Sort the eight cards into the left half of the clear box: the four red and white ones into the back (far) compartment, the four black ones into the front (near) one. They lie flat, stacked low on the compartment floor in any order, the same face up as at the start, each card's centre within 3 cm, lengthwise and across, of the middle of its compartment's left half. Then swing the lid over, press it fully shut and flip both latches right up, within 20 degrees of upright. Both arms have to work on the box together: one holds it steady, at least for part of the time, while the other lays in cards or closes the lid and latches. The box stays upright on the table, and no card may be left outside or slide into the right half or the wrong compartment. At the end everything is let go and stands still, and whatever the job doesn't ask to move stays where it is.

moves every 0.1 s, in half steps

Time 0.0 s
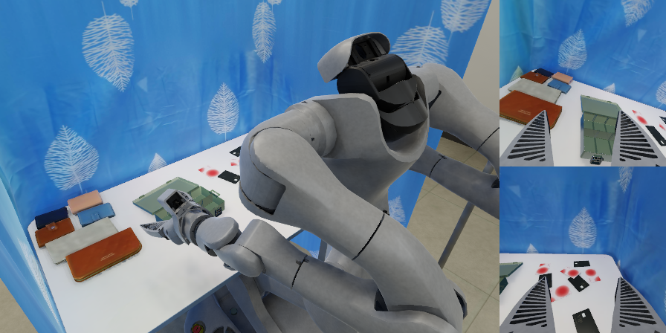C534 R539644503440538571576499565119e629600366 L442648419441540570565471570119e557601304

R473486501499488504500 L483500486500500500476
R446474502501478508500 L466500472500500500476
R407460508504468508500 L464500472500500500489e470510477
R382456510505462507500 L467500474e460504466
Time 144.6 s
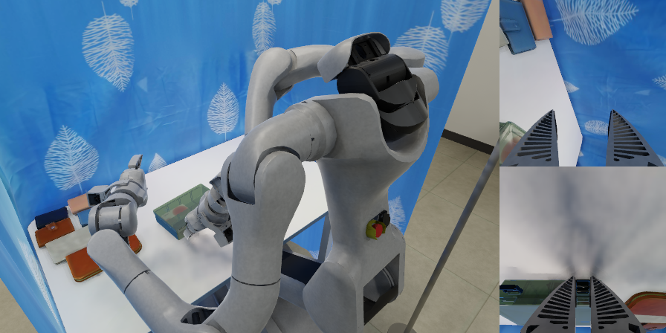C534 R456683431460583538431500427025e522574465 L419642456486531594496405530095e484628314

R503494505478500476500e520470551
R502494507471500470500e523466551
R498490506466500463500
R498490509463502461500
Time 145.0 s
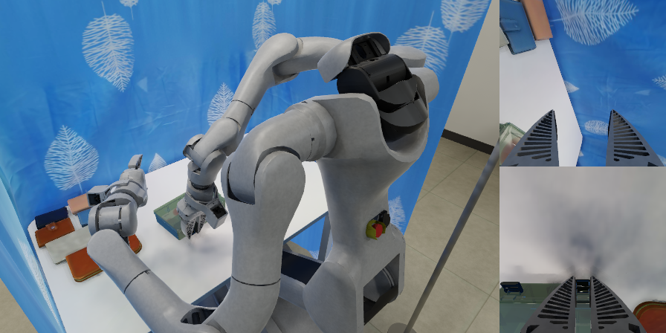C534 R457682430482597518431501427025e526570474 L419642456486531594496405530095e484628314

R499494507463502461500
R503500505467500467500e496516492
R503500500472500471500e487520476
R500498500481500479500
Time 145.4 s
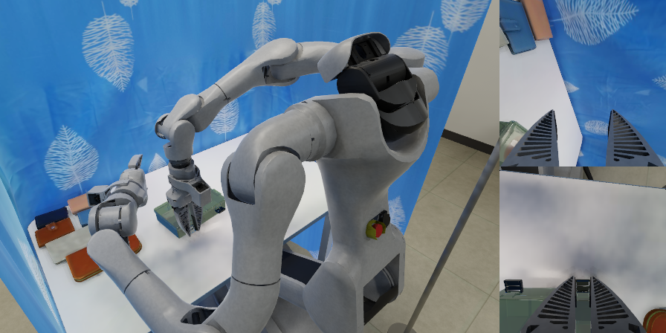C534 R457681431504600497431501428025e526574473 L419642456486531594496405530095e484628314

R500500497484500484500
R501502493491498492515
R501504493497498497515e496500492
R502502494498500499511e498492499
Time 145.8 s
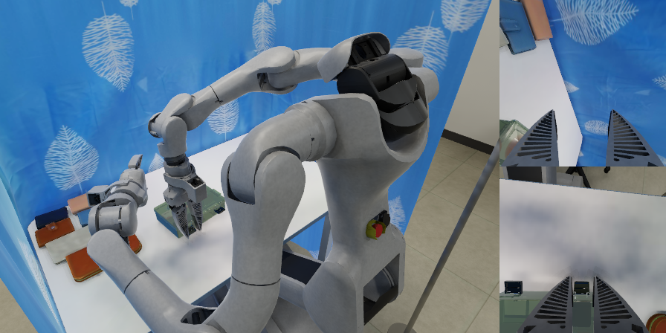C534 R458682430510599491431500428038e524577469 L419642456486531594496405530095e484628314

hold
hold
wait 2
R502502501505500507500
R500500500511500512500
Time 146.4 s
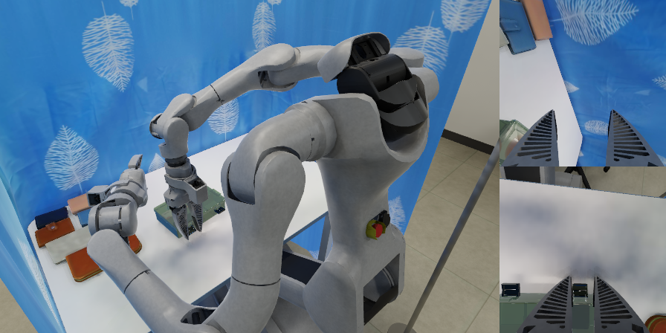C534 R458682429508599492431500427039e525576470 L419642456486531594496405530095e484628314

R498498509520500520500
R498498509526500525500
R499496510533502533500
R497498510537502539500
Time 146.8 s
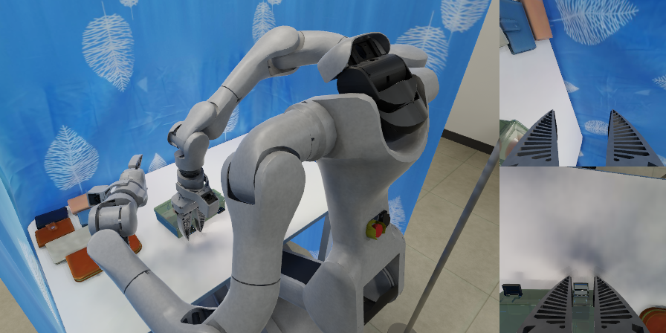C534 R458682430488599512431500428039e525564473 L419642456486531594496405530095e484628314

R495500509539500541500
R495502503539498541500
R496504499534498537500
R497504495529498530500
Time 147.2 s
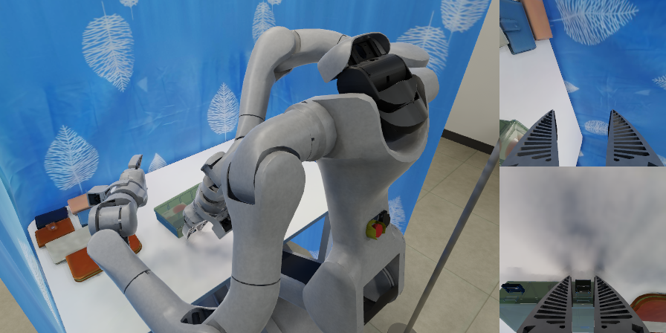C534 R456682433463585536431501427039e521563464 L419642456486531594496405530095e484628314

R497504495520500522500e494576476
R509516489510502513500
R509512492503502505482
R508508494500502500482
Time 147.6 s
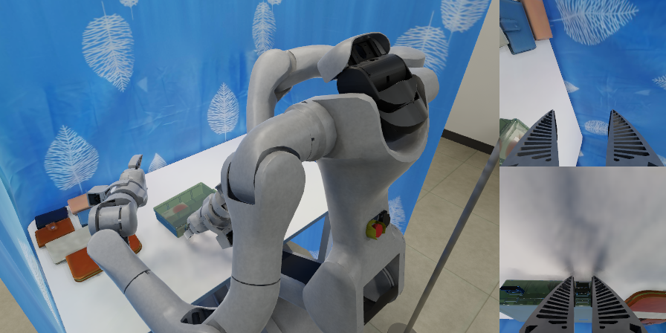C534 R456684432456579543431501427028e520574461 L419642456486531594496405530095e484628314

R500500497499500502491
R498500499
hold
hold
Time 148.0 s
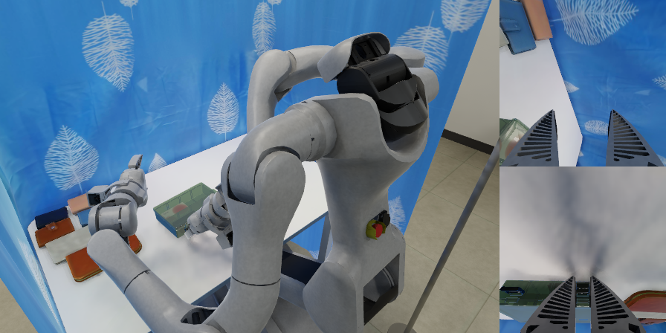C534 R456684432455579542431500427025e521574462 L419642456486531594496405530095e484628314

R500498500495502496506
R501496498491502489500
R504496495481500479500
R504494501477500475500
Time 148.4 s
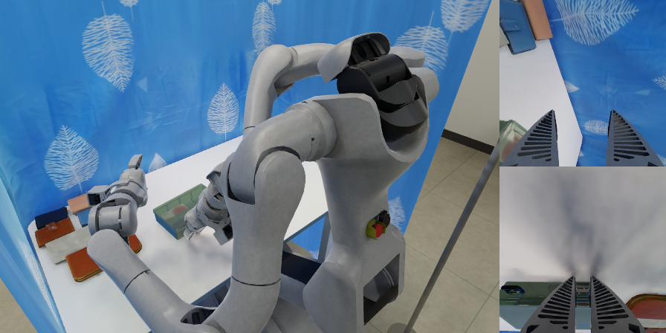C534 R457683430463586535431500427025e523573467 L419642456486531594496405530095e484628314

R503492505470500467500e524466555
R506492502464502462500e521468544
R503490503463500461500
R504490501463500461500
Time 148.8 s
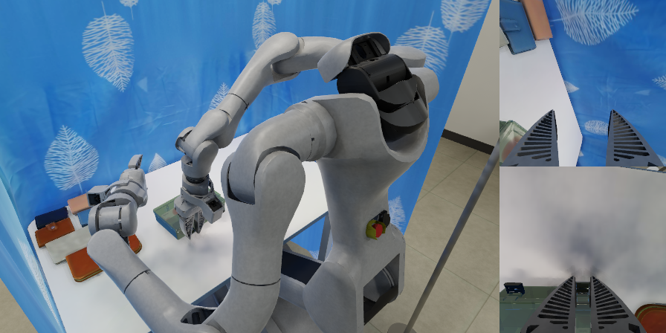C534 R458682429488599512431500428025e526570475 L419642456486531594496405530095e484628314

R504494498467500464500
R504496495471500470500e488520477
R505498491478500479500e485512471
R501496493484498484500
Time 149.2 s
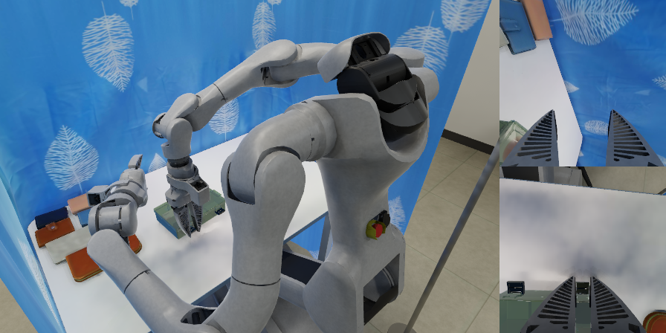C534 R458681429507600494431501428025e525574472 L419642456486531594496405530095e484628314

R502498494492498491515
R502500491495498496515e497502495
R502500491497498500510
R500498497
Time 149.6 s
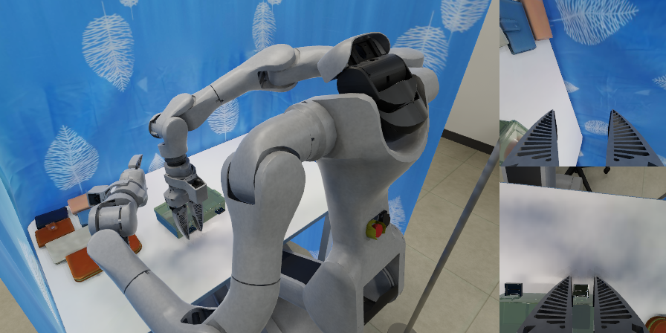C534 R458681429509599492431500428039e524576470 L419642456486531594496405530095e484628314

R501496498
hold
hold
R504500495508500509500
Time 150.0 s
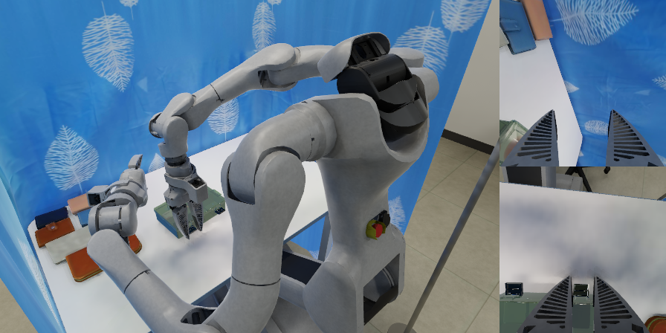C534 R459681428508599492431500427039e525574470 L419642456486531594496405530095e485628313

R506504492517500517500
R507504498528500529500 L519516493497500500500
R507504498534500537500 L536534486
R510502495539500541500 L555554478496500499500
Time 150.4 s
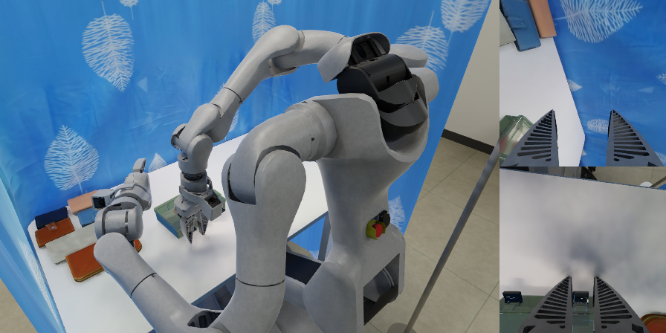C534 R460683427492599508431500428039e526564474 L422645455485532594496405531095e487628312

R511502491540500542500 L572566474494502498500
R513502485536498538500 L562558479494502498500
R511502483531498531500 L545548483
R506502484522498524500 L525536489
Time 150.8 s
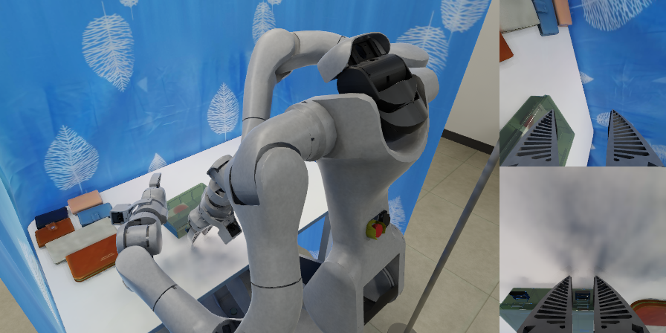C534 R461682426464587535431501428039e520564462 L433657451486535593496406535095e498628309

R512508479513498516500 L515530494498500499500
R513512485503500505500 L507524498
R512510486 L504516501
R501502496 L503514500
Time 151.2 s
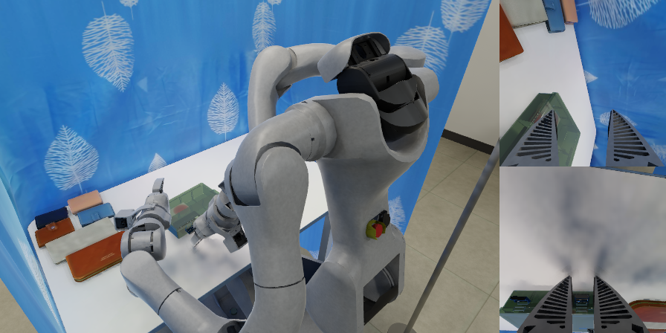C534 R463683425461584538431501428039e520572461 L434661450486536592496407535095e499629309

L503512500
R498500496 L503508500
R498500496 L503506500
R498500496 L503506500
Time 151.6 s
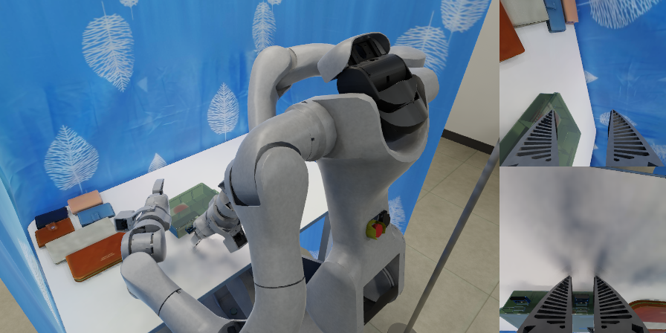C534 R463683425461584538431500428039e520572461 L434661451486535593496406535095e500629309

L503506500
L503504500
L503504500
L503506500
L503504500
L503504500
L503504500
L503504500
L503504500
L503504500
R500500500500500500461 L503506500
R500500500500500500461 L501506498
R491500511500502500480 L501506498
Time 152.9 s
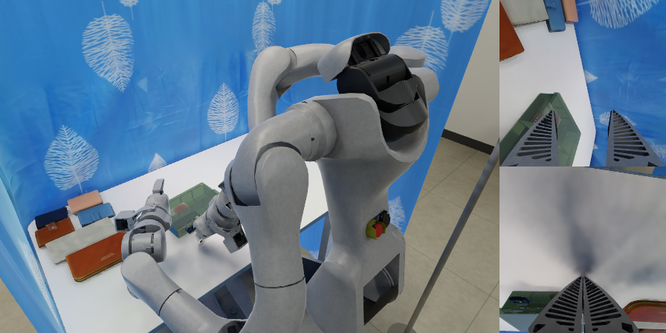C534 R463683425461584538431500428000e520572461 L434661451486535593496406534095e500629309

R483502523 L501506498
R481504529 L501506498
R484506531501502498500e502488507 L501506498
R491496526e499480502 L501506498
